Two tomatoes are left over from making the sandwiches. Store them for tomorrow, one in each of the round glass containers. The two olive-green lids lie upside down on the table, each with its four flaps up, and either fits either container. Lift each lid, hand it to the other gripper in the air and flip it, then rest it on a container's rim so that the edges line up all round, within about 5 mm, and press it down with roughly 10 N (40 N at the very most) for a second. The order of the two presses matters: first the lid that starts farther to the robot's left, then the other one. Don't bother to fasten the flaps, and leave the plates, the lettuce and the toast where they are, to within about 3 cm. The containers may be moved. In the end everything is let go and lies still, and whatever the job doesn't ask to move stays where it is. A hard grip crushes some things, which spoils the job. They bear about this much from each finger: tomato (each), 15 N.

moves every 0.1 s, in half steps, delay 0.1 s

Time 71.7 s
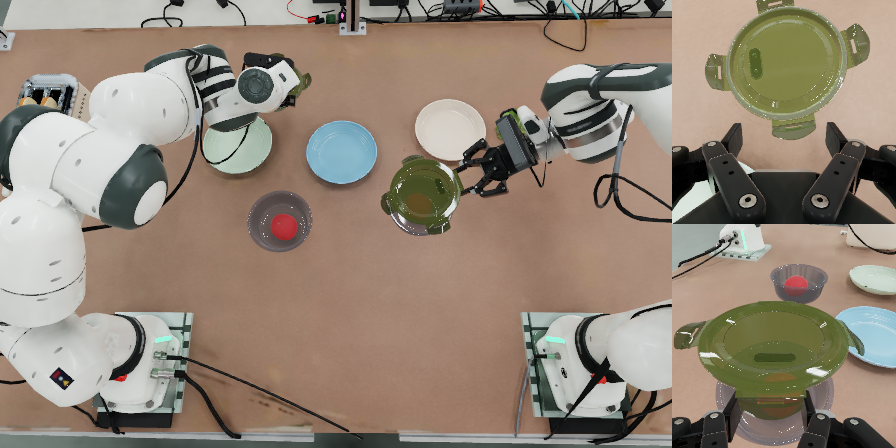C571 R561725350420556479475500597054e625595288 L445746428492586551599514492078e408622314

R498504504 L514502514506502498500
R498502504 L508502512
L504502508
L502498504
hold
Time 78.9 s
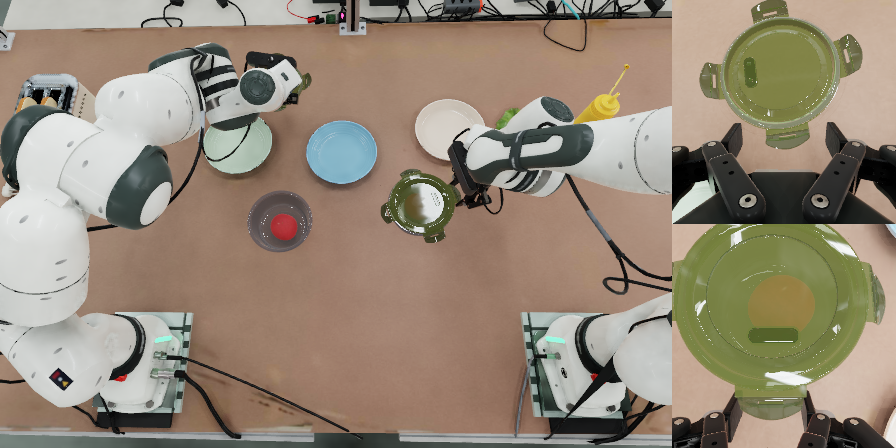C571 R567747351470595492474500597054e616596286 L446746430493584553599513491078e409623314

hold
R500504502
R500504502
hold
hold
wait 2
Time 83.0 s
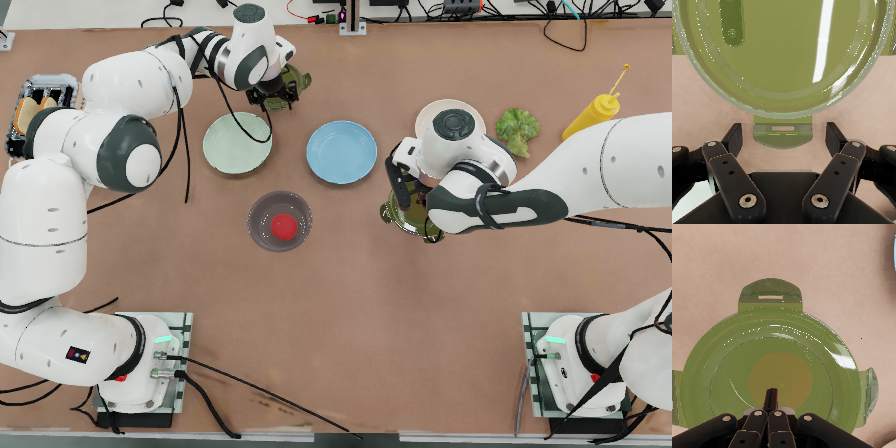C571 R543741345500600500474500597000e608597284 L446759429500600500600500505077e396642332

R506498500 L500502498500500500460
R504498498 L500502498500500502460
R502498496 L500502498500500502460
R502498496 L500502498500500502460
R502498496 L500502500500500502460
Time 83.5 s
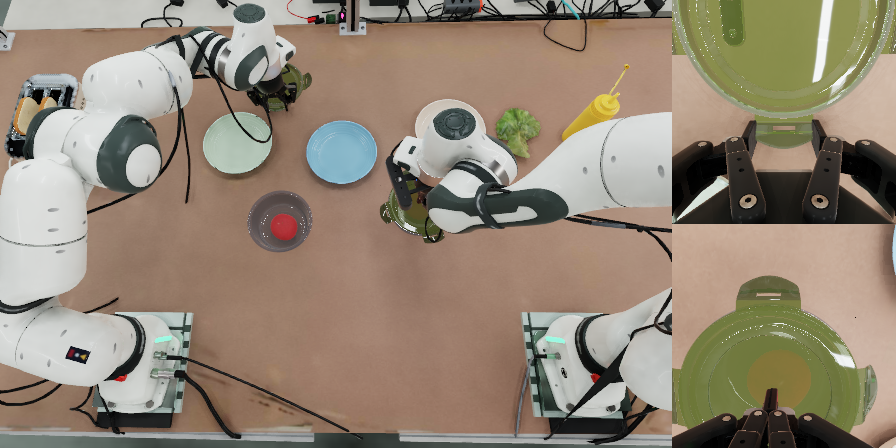C571 R544741345501600500474500597000e608597284 L446759429500600500600500505053e396642332

R502498496
R502498496
R502496498 L496502500
R500496498 L496502500
R500496498 L496502500
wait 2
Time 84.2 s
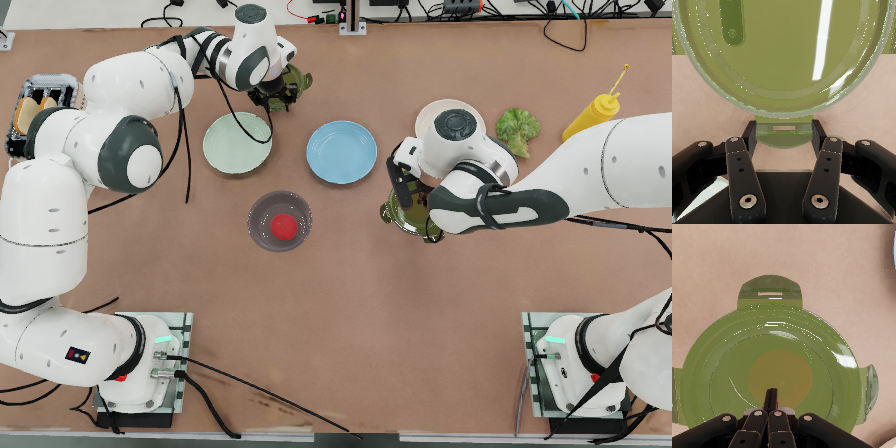C571 R544741345500600500474500597000e608597284 L447759428500600500600500505053e396642332

hold
L496478500
L496454500
L498424500
L498398500
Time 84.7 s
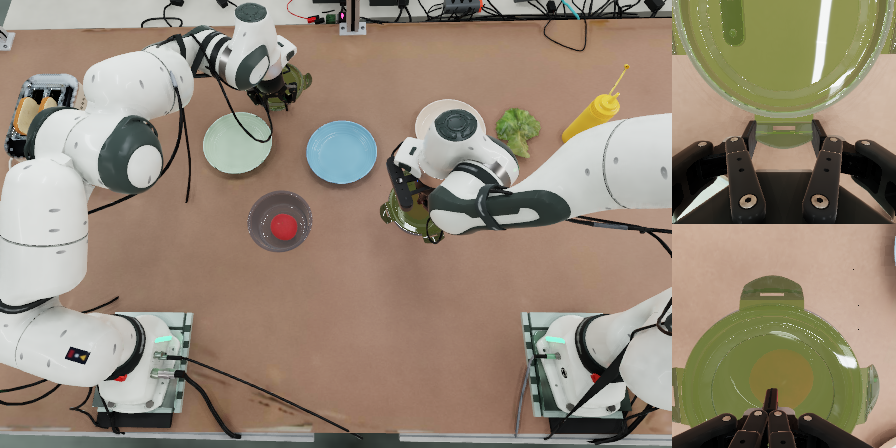C571 R544740345500600500474500597000e609597284 L446758429499600499600501505053e396641332

L500400498
L500394494
L502394492
L502412488
L504408488
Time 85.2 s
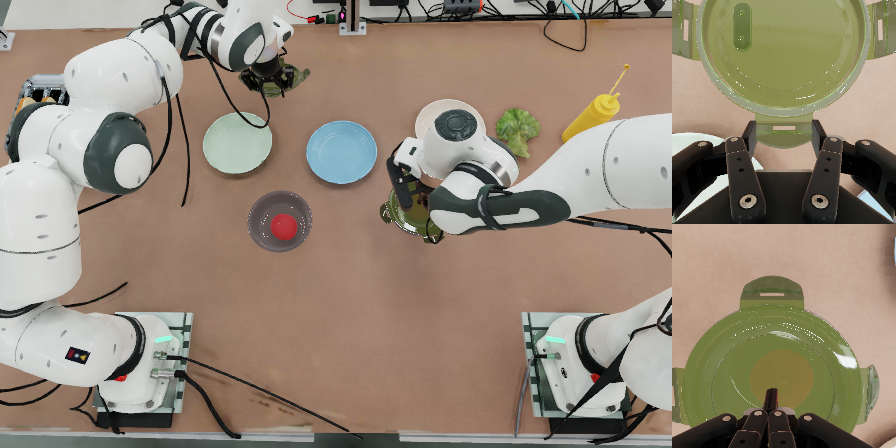C571 R544740345500600500474500597000e609597284 L446741430498600500600502506053e395634329

L504408488
L504414488
L506418490
L506426490
L506436492
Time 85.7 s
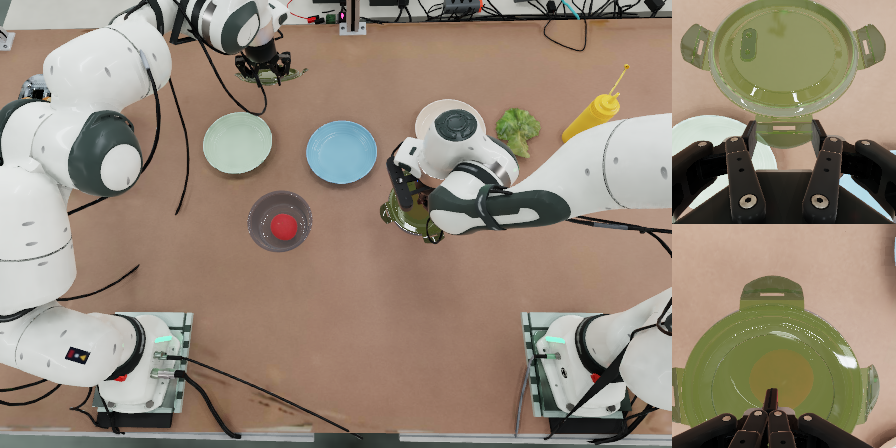C571 R544740345500600500474500597000e609597284 L445729430498600500600502507053e395629326

L506444492
L506450494
L508458494
L508460494
L508460494
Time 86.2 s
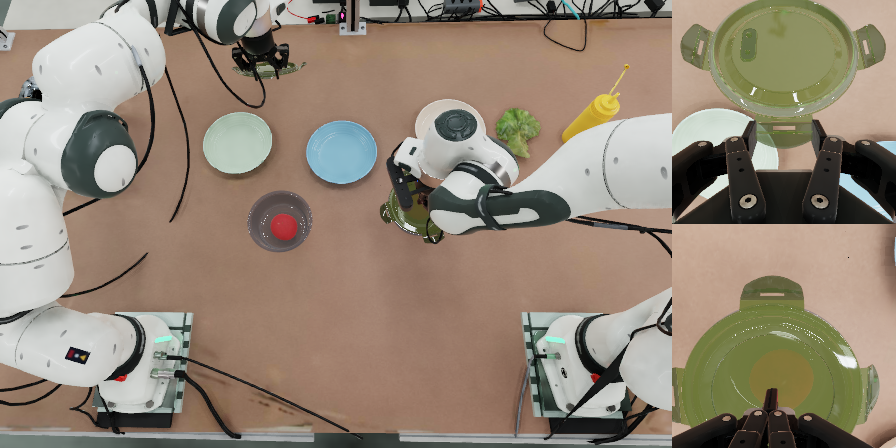C571 R544740345500600500474500597000e609597284 L445723429498600500600502507053e394627325

L506460494
L506458494
L506462494
L506468494
L506474494
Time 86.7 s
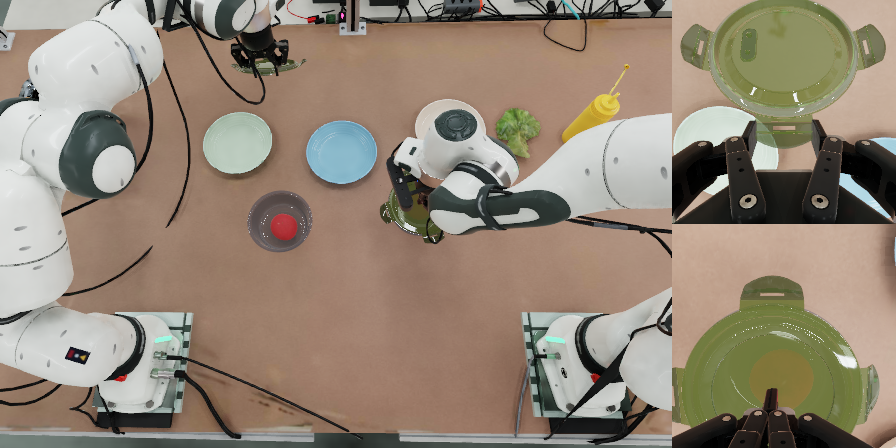C571 R544740345500600500474500597000e609597284 L445720429498600500600502507053e394626325

L506478494
L506478494
L504480494
L500484496
L498492496
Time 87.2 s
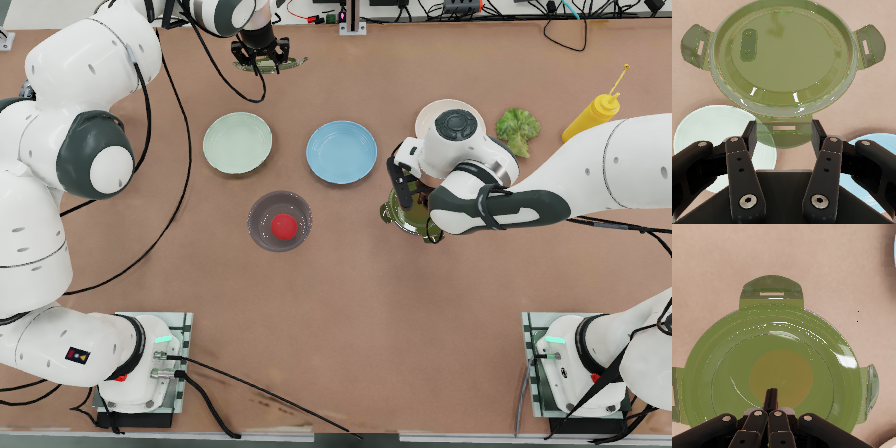C571 R544740345500600500474500597000e609597284 L447717429499600500600501505053e394625324

L496500498
L496506498
L496508496
L498506496
L500506496
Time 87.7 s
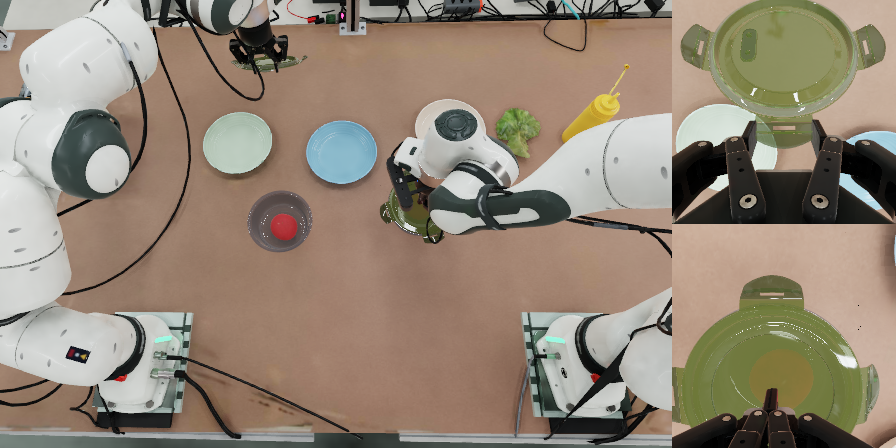C571 R544740345500600500474500597000e609597284 L446716429500600499600500505053e393625324

hold
hold
hold
L502498504
L502498504
hold
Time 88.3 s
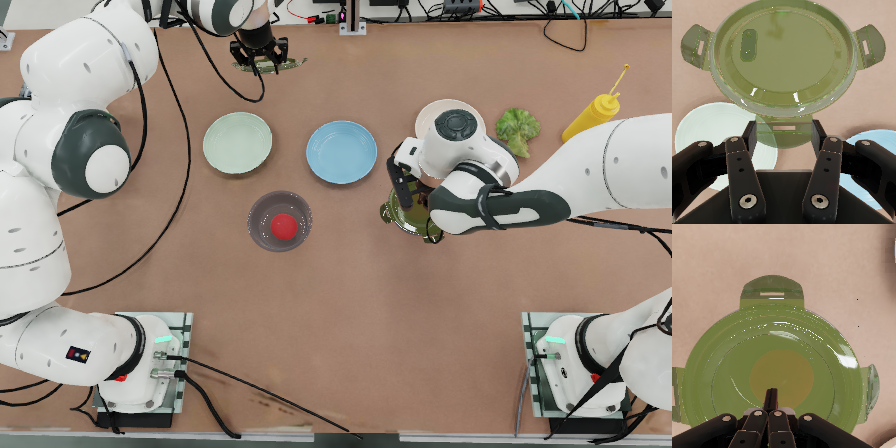C571 R544740345500600500474500597000e609597284 L446717428500600499600501505053e393625324

hold
hold
hold
hold
hold
R500504502
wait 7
R498528500
R498532500
R496532502
